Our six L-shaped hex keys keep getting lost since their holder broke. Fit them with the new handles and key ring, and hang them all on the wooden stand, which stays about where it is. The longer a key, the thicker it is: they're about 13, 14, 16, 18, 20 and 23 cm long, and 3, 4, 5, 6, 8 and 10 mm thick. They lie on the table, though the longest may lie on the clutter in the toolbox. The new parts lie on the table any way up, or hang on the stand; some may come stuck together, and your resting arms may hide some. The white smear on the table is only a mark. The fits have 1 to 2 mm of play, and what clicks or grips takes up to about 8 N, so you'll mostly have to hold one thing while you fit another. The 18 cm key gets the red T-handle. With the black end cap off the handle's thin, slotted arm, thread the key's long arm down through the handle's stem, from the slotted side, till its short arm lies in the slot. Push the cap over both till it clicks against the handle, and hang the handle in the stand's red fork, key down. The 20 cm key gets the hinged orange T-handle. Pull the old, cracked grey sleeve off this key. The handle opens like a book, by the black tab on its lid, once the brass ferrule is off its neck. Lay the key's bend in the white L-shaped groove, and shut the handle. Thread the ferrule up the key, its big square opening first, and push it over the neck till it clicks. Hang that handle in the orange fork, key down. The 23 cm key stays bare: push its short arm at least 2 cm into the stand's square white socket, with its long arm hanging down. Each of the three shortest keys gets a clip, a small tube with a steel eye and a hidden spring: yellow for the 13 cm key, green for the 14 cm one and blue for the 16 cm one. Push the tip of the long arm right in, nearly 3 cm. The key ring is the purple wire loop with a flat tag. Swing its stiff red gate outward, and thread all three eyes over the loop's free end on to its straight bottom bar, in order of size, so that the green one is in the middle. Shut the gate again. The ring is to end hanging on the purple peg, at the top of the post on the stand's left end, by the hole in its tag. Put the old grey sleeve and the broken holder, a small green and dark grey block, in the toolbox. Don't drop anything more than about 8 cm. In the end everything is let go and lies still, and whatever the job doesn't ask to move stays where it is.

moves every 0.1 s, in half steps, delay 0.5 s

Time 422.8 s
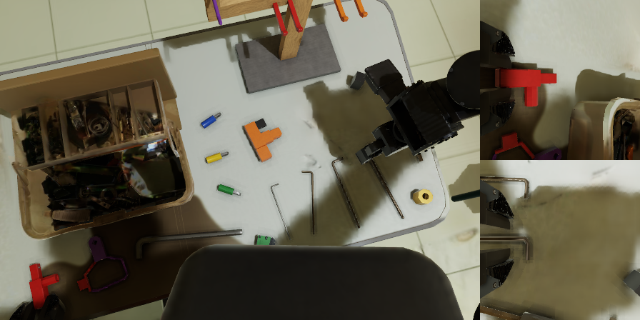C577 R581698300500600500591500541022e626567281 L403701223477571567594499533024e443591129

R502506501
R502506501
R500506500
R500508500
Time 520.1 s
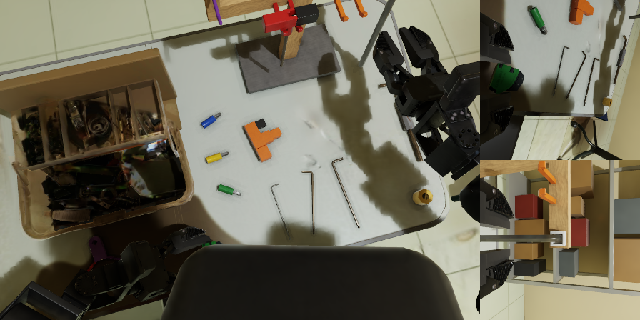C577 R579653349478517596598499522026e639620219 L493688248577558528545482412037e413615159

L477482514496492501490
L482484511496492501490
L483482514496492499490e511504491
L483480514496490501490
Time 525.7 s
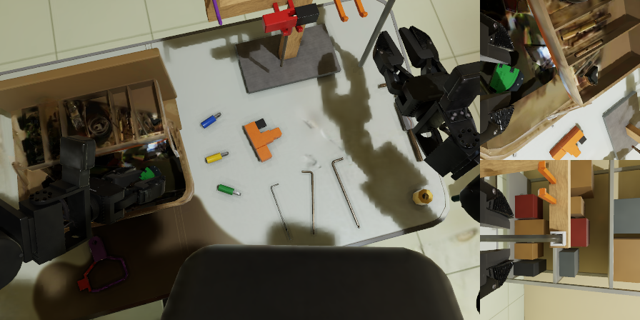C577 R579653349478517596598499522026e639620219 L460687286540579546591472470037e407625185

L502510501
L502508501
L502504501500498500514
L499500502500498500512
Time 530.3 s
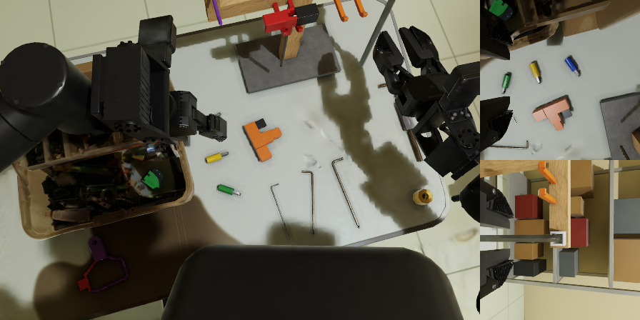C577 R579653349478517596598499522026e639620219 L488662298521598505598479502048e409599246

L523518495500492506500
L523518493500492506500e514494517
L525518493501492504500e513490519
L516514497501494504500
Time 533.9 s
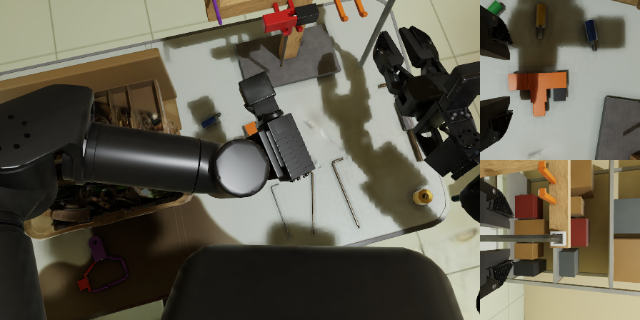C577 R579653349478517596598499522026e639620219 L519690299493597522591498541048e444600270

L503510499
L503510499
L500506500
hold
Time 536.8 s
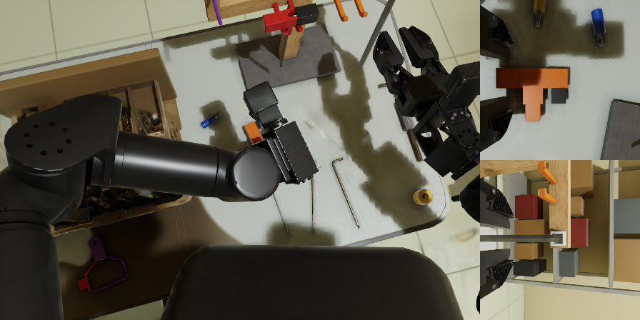C577 R579653349478517596598499522026e639620219 L520701301489597523590499544048e450606269

L502498501500500500461
L499502497500500500476
L499502497500500500475
L499502497500500500475
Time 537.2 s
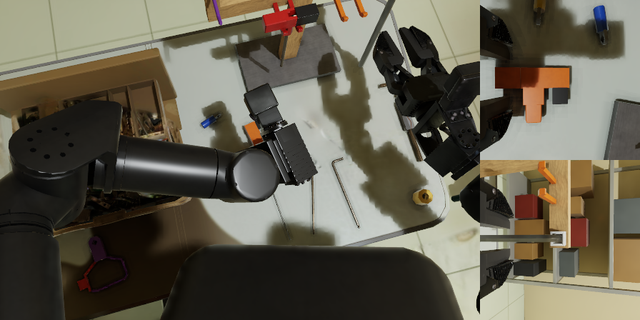C577 R579653349478517596598499522026e639620219 L520703301489597523590500544044e450608268

hold
hold
hold
hold
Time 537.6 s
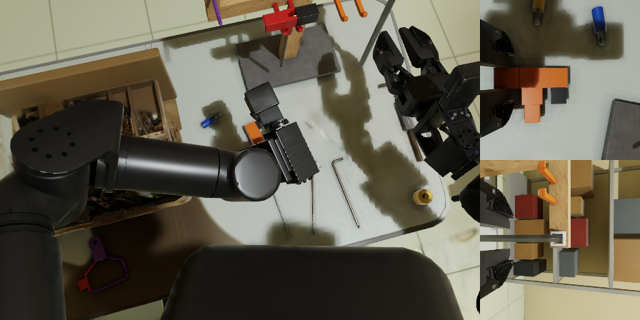C577 R579653349478517596598499522026e639620219 L520702301489597523590500544026e450607268

R495502490503494497500 L499490497
R490504480506488494500 L499478497498504499490
R490510474508486494500 L499468502
R491510474508488494500 L499462508503502499490
R493512475506490495500 L503466505
R490512474506488495500 L501478504501508496490
R490510474506486495500 L499486502500514494490
R490512472506486494500 L496490501500514494490
R491510474506488494500 L497490501500514494490
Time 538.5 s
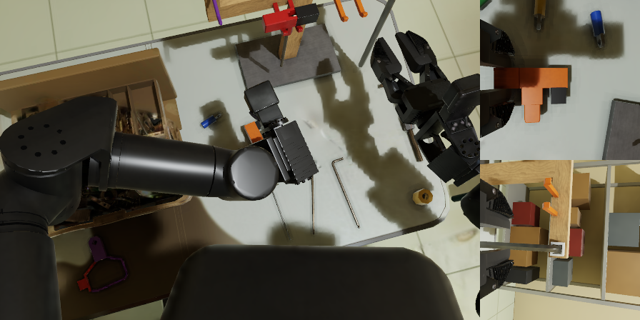C577 R576653346471513595595494530026e640619217 L519699300489597522591500542026e448606269

R491510476506488495500 L499492502500514494490
R489510475506488495500 L497492503500512494490
R491512474506488494500 L497492501500514494490
R490512474506486494500 L497492501500514494490
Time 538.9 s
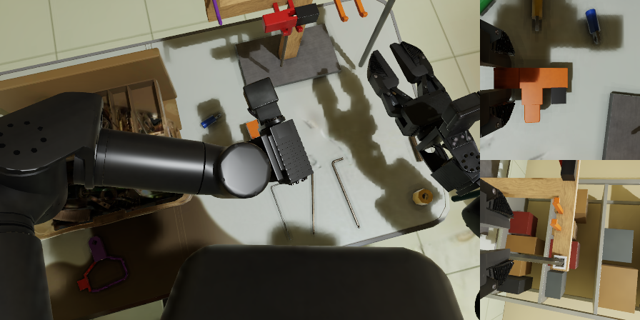C577 R574655340463509592592489538026e640617214 L519696299494597523593498536026e445603269

R490512474506486494500 L497492501500514494490e475504488
R491510476506488494500e495504488 L496494501501514496490e476508488
R491510476506488495500e494506487 L499494502499514496490
R493508477508488496500 L501494503500514494490
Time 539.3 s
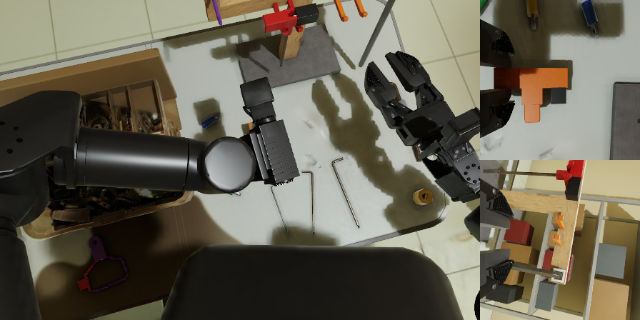C577 R572656335455506589588483545026e640616213 L519695298500598522596494526026e440601268

R491508474508488494500 L496492505502514494490
R490510474506488494500 L494492505502514494490
R491508476506488495500 L497494501500512494490
R491508476506488494500 L497494503499512496490
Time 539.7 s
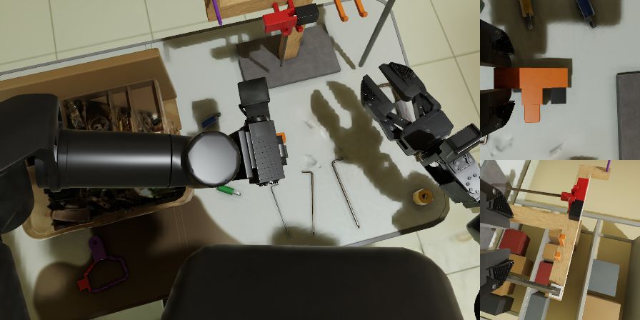C577 R569658330447504584582477553026e640616211 L519695297506598521598490515026e435601266

R489508475506486494500 L495494503501514496490
R488508473508486494500 L495494503502516494490e484498491
R490510474508486494500 L495494503502516494490e484500491
R490508478506488495500 L499494504500512494490
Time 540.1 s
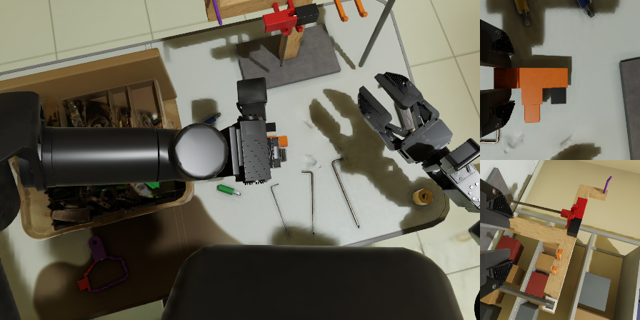C577 R567659325440501580576471558026e640617210 L519694296513597519599486505026e432599265

R490508478506488495500 L499494504500512494490
R489508475508486494500 L496492505502514494490
R489508475508486494500 L494492505501514496490
R489508475508486494500 L495494503501514496490
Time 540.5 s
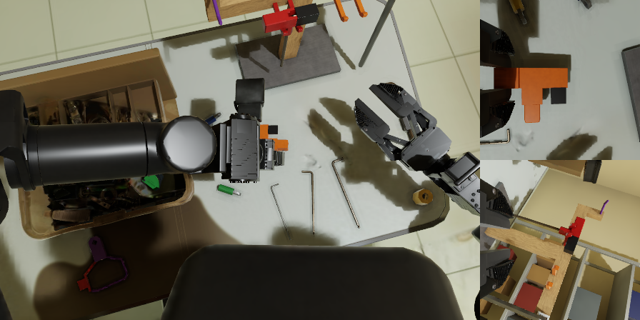C577 R565660320432500573569465564026e640617211 L518694295519597516598482494026e430598264

R488506477506488494500 L497494503501512496490
R490508478506488494500 L497496501501514496490
R489506475508486494500 L497494501500514494490
R490508474508486494500 L496494501500514494490
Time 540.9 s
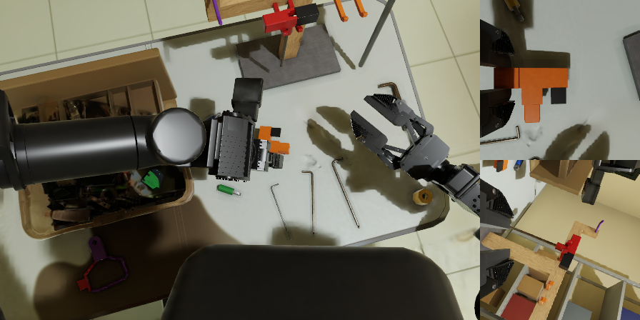C577 R562661315425499567561459568026e639618212 L518694294525596513596477485026e428596263

R490508474508486494500e494508500 L495494503502514494490
R490506478506488495500 L497496501501514496490
R492504481506490495500 L496496499501514496490
R488506477508488494500 L499494497501514496490e497502497
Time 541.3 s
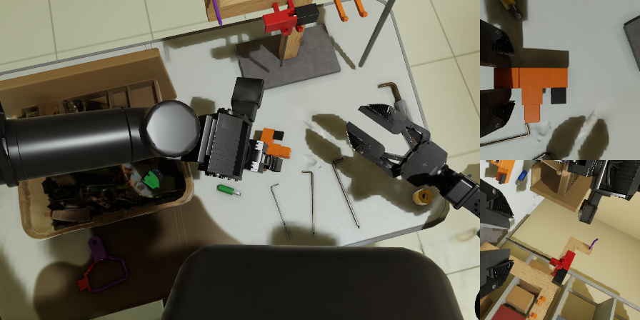C577 R560663310420499559553453571026e639618213 L518693293529595510593474475026e427595263

R489508475508486494500 L499494497502514494490e497502497
R489506475508486494500 L502492501500514494490
R490506478506488494500 L498492499499514496490
R490506478506488495500 L500494500501514496490
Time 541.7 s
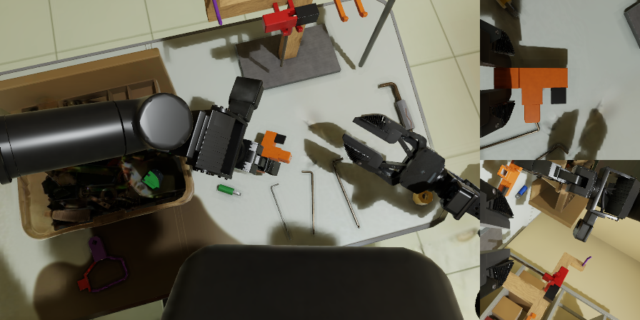C577 R558664304414499552544448573026e639620214 L517693292534594506589470466026e426593263

R489506475508486494500 L501494496502514494490
R490508474508486494500 L502494494502514494490
R489506475508486494500 L499494496502516494490
R490506478508488494500 L499494497501514496490
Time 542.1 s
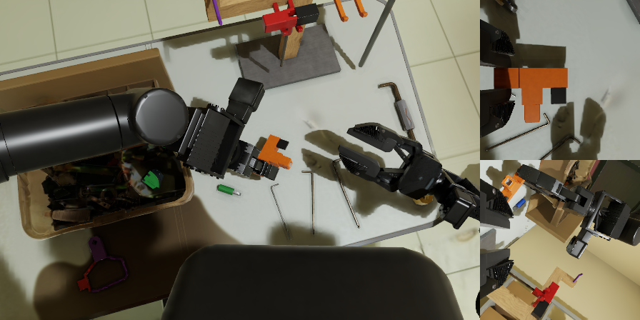C577 R555665299410500543535442573026e638621215 L517692290538592501584466457026e426593263

R490504478508488496500 L499494497501512496490
R491506476508486496500 L502492492500514494490e500504500
R489508475508486494500 L502494492500516494490
R489508475508486494500 L504492495500514494490
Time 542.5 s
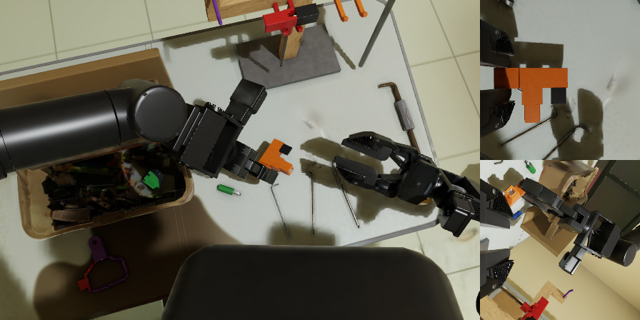C577 R553667294406502535526437573026e638621216 L517691288542591496577462449026e426592263

R490504478506488494500 L503494497501514496490
R490504480506488494500 L504492495502514494490
R489504475508486494500 L504492493502514494490
R487504475510486495500e495508503 L503492490500516494490
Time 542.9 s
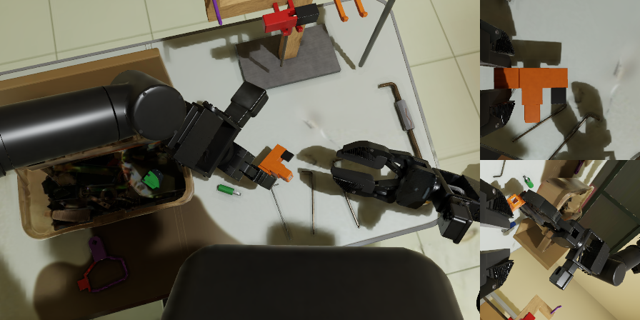C577 R551668289403504526517432572026e638622218 L517691285545589491570459441026e426591263

R487506475508486494500 L504490493500516494490
R490502480508488496500 L504492495502514494490
R490502478508488496500 L504492493502514494490
R490504474508486496500 L504492489502514494490
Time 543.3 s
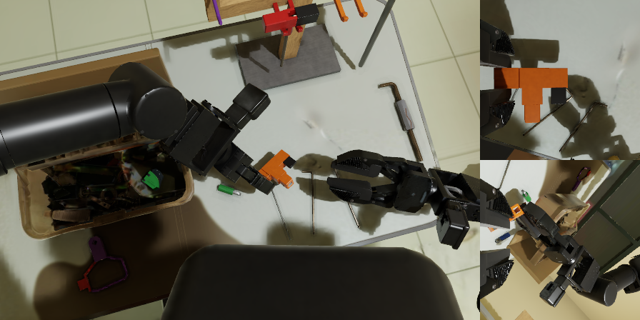C577 R549670284402507517507428569026e638622219 L517690283547587485562456435026e427591264

R487504475508486494500 L504494489501516496490
R487504475508486494500 L504494489500516494490
R488504477508488496500 L502494492500514494490e502508501
R490502478508488496500 L502494492501514496490e501508498
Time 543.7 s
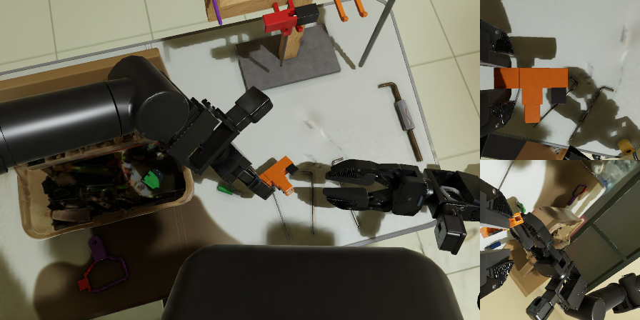C577 R546671279401510508498424565026e637623220 L518689280549585480553453429026e427591264

R488504477508488496500 L506492489500514494490
R488502477508486496500 L507492490500512494490
R490502480508488496500e506492514 L507494492502512494490
R492502481508490496500e508488513 L505494491501512496490
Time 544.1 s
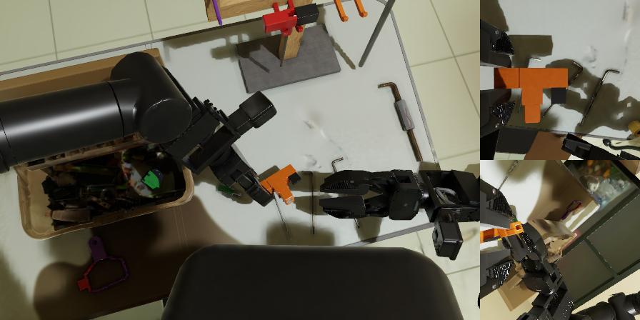C577 R544672273401514499489421561026e637624221 L518688277550583474543450425026e428591264

R491502482506490495500 L504494493501510496490
R494502487503494499500 L504496499501506496490
R497502497 L505496497501508496490
L504494493501512496490
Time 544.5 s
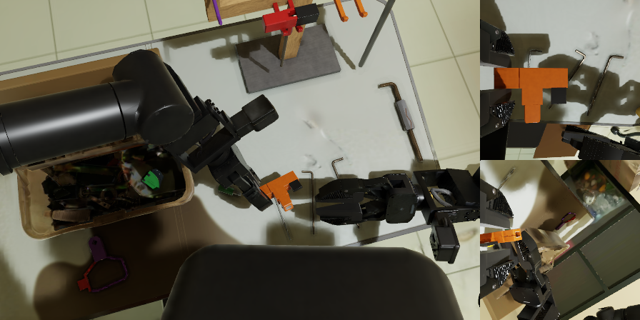C577 R542673269402517492481419556026e636624222 L518688274550581468534448422026e428592264

L505494491502514494490
Re508490507 L505494491502512494490
Re508488509 L504494493501510496490
L504494493501510496490
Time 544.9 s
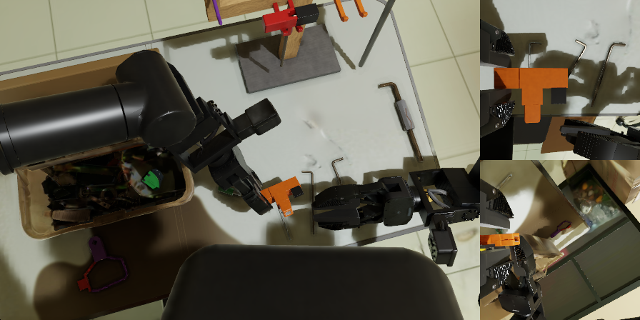C577 R541674266403519487477418552026e637623223 L518687272550579465528447420026e428591264

L505496497501508496490
L504496495501508496490
L504496495501510496490
L504494493501510496490
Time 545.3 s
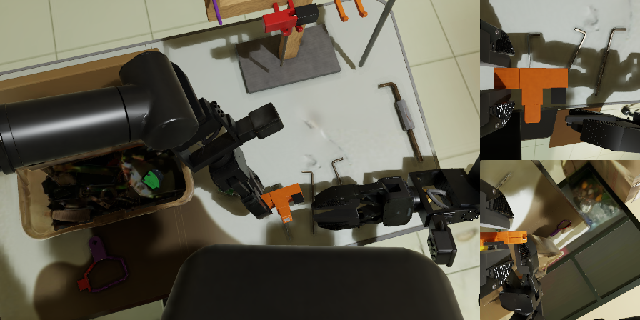C577 R541674266403519487477418552026e638623224 L518686270549577460519446418026e429591265

L506494495501510496490
Re508488507 L506494495501510496490
Re508488507 L504496495501510496490
L504496495501510496490e501508498
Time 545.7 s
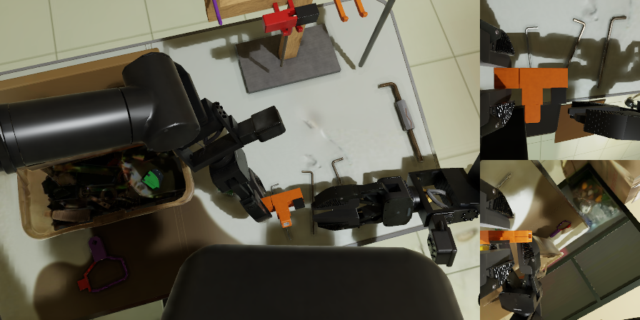C577 R541674266403519487477418552026e638622224 L519686268549576457513445417026e429591265

L504496493499510496490e501508498
L508494496499504496490
L505496504
L503498503
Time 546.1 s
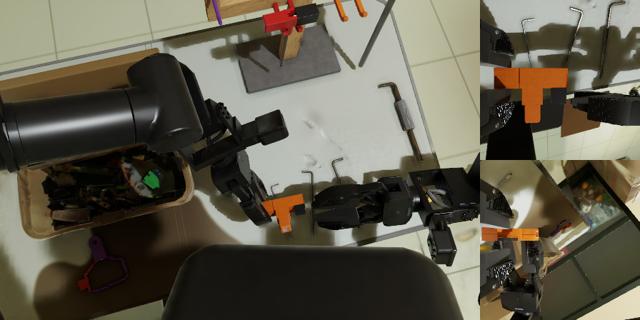C577 R541674266403519487477418552026e639621225 L519685266547575454506445417026e430591266

L503496503
L503496503
L503498503
hold
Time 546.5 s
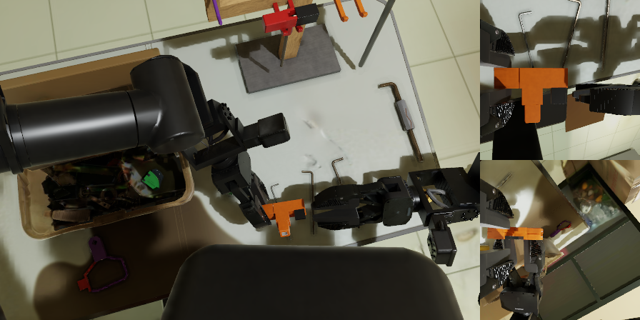C577 R541674266403519487477418552026e639621225 L519685265547574451501444417026e430592266

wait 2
R490502499498500499500
R482504496496500501500
R482504496493498502500
R488504498
R490504499
R490504499
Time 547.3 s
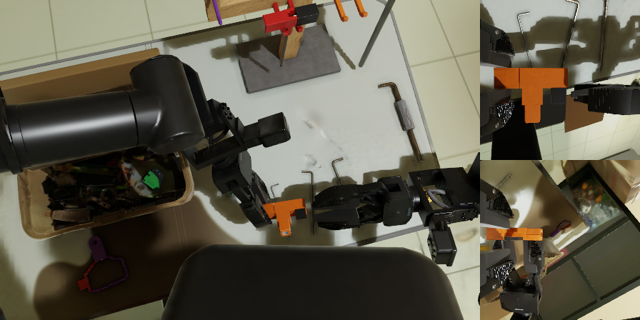C577 R540674266403519487477418552026e639621226 L519685265547574451501444417026e430592266

R488502498
R487502500
R488502498
R492500499
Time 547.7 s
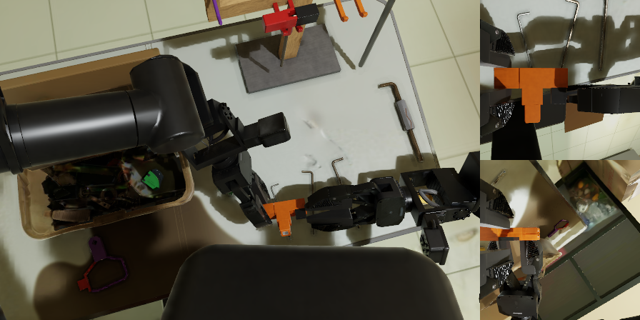C577 R537675265403518486477419554026e638622227 L519685265547574451501444417026e430592266

R496500499500500500474
R498500499500500500474
R500500500500500500482
R500500500500500500494
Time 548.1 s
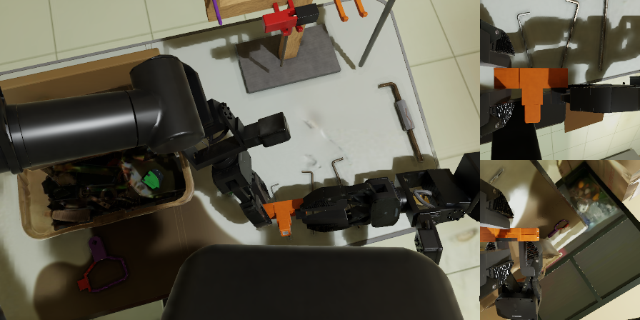C577 R535675265403518486477419555026e637623227 L519685265547574451501444417026e430592266

R500500500500500500494
R500500500500500500494
hold
hold
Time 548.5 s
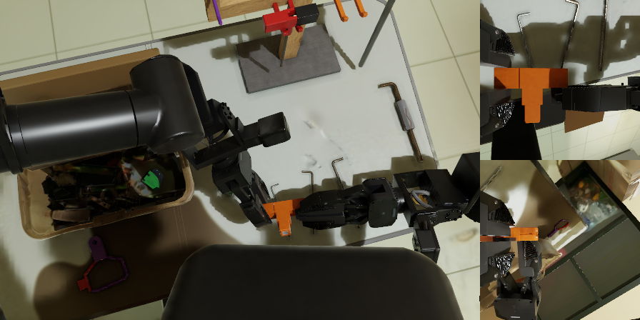C577 R535675265403518486477419555007e637623227 L519685265547574451501444417026e430592266

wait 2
R499496504486504498494
R498492508470506497494
R497492510466506495494
R495492509466506495495
R496496507466506495495
R498496508464506495496
R497498510464506495496
R497498510466504493496
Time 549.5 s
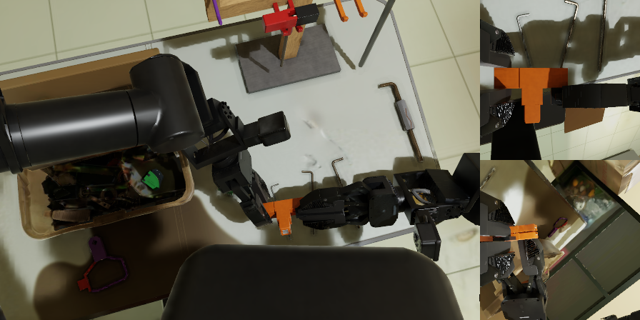C577 R535675266403518486478428566006e639621229 L520685266547574452501445417026e430592266

R497500510466504493496
R497498510466506495496
R497500510466506495496
R497500510466506493496
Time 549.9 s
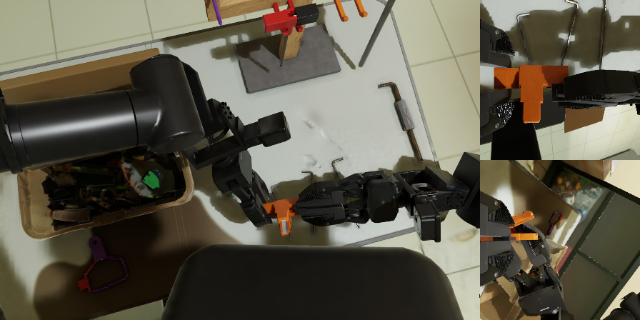C577 R534673268402517487480449583005e641617233 L520685265547574451501444417026e430592266

R497500510466506493496
R499500510464506495496
R499502510464506495496
R497502510466504495496
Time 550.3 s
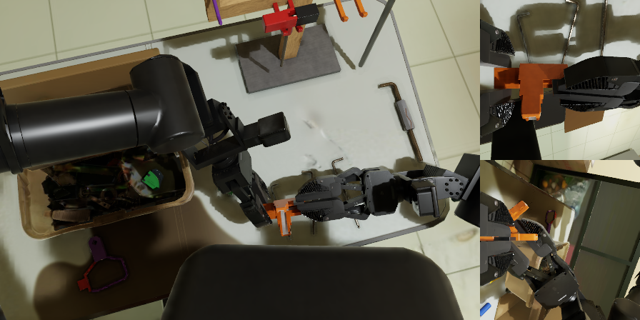C577 R533673271402517487482472594005e642614236 L519685265547574451501444417026e430592266

R497502510466504495496e502496501
R499502510466506493496
R499504510466506493496
R499504510466504495496
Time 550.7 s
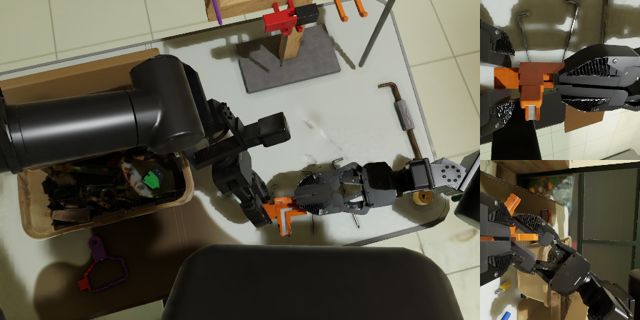C577 R533673273402517487486498599005e644611238 L519685265547574451501444417026e430592266

R499504510466504495496
R499504508466506495496
R499506508466506495496
R498506508466504495496
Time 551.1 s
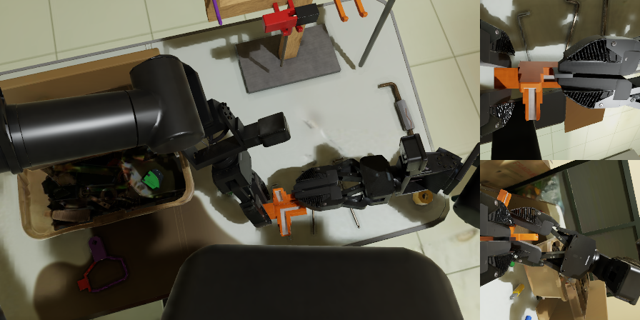C577 R533674275402518487492524597005e644609239 L519685265547574451501444417026e430592266

R499502504482502496496
R499502502484502497496
R499504504474504496496
R499504504478502497496
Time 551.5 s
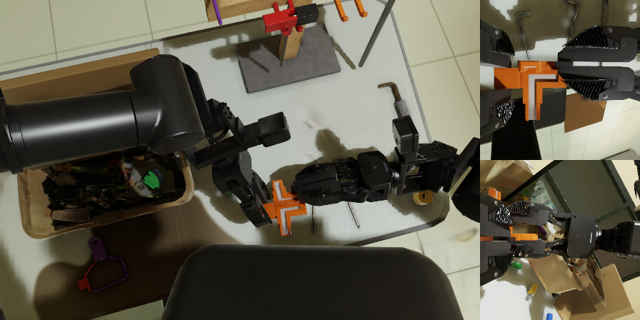C577 R533675278402517487497549587005e644609240 L519685265547574451501444417026e430592266

R499504504480502498496e494512498
R501506504473504498496
R501504503480504498496
R499500502492502499516
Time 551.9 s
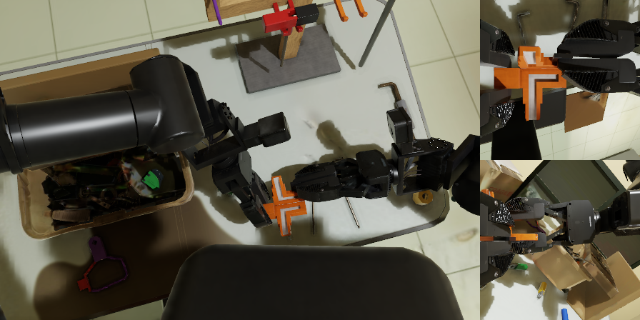C577 R533676279402518487501563577005e644609241 L519685265547574451501444417026e430592266

R500500500498500499516
R500500500500498500513
R500500500500498500506
hold
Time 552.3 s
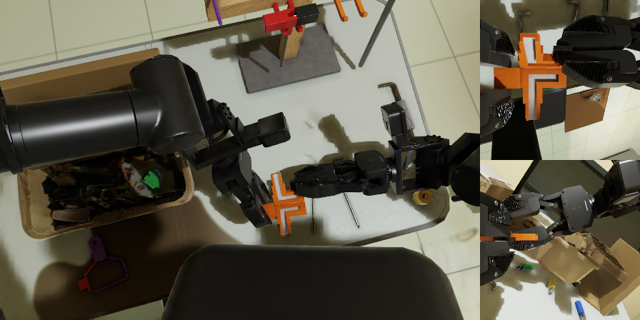C577 R533678280402518487505576565005e643611242 L519685265547574451501444417026e430592266

hold
hold
hold
hold
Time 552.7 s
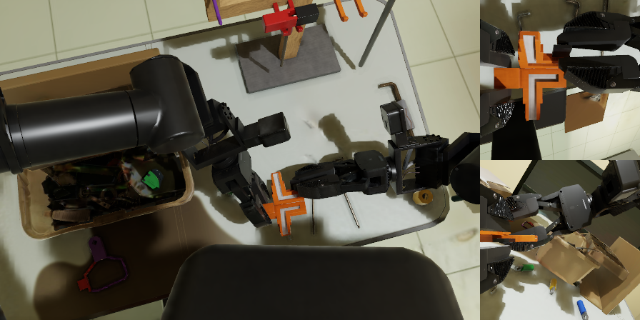C577 R533677280402517487505577564018e643611242 L519685265547574451501444417026e430592266

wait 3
R512498502
R524496503501502498500
R531496508
R527496507
R525496506
R528500511500504494522
R527504515500506487522
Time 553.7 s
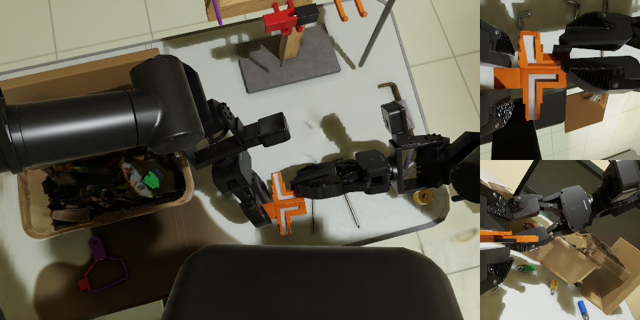C577 R534677280403517486505577564019e643610242 L519685265547574451501444417026e430592266

R525504514500506487517
R523502514500506487507
R525504514500508487500
R516500509501504492500
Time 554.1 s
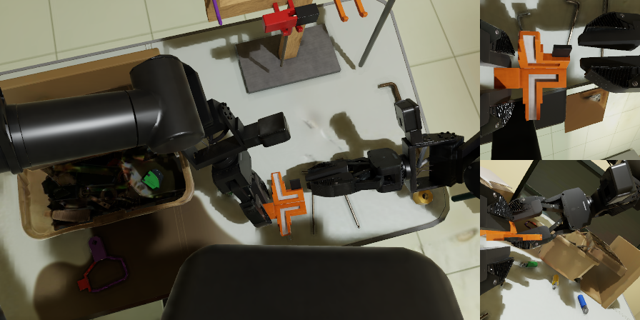C577 R540677281403519487507577564021e645605243 L519685265547574451501444417026e430592266

R515504507501504492500 L498502512506502502490
R515504511501506490500 L497504524510504503490
R519504512499506489500 L494506532511504504490
R519502512499504489500 L492506531511504504490
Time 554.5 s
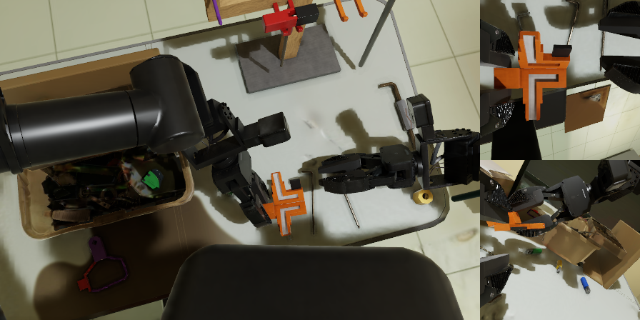C577 R546678284404528492517576563040e647598245 L519685265547574451501444417026e430592266

R519504514502506488500 L493508529511504504490
R517504514502506488500 L493508529511504506490e504504501
R518504508499504489500 L493508529511502506490e502506501
R518504510499506489500 L497506529511502504490
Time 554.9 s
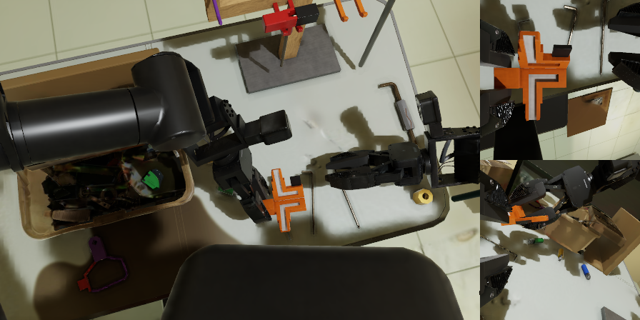C577 R549679286406535496525575562040e647591247 L519685268546576454500448415026e431591266

R519506512499506489500 L495506530511504504490
R518506508499506489500 L492506531513504504490
R520506510500506487500 L492508531513504504490
R518504510500506487500 L493508527511504504490
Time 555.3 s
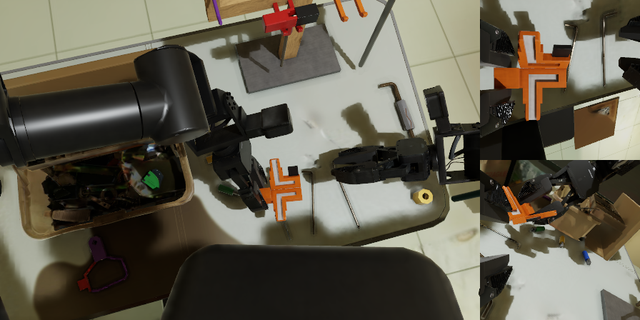C577 R553680289409542499533572561040e647585250 L518687274542581459500454411026e432590267

R518504510499506489500 L493508529511502506490
R519504512499506489500 L492508531511502506490e504508501
R519506512500506487500 L492508531511504506490e502510501
R519504512500504487500 L495506528511504504490
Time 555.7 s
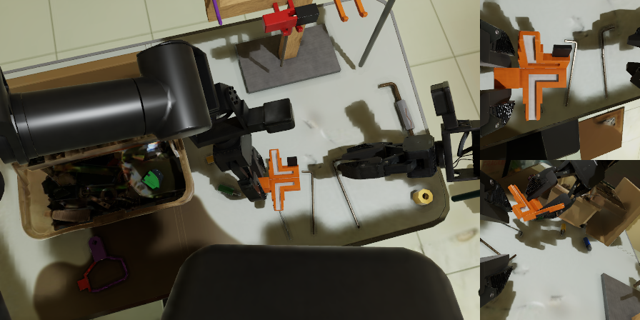C577 R558681292413550503542569559040e646579253 L517688280540585464499462408026e433590267

R518504510499504489500 L495506530511502504490
R519504512501506490500 L495506530511502504490
R519504512499506489500e489474513 L494508532511504504490
R519504512499506489500e489474513 L492508531511504504490
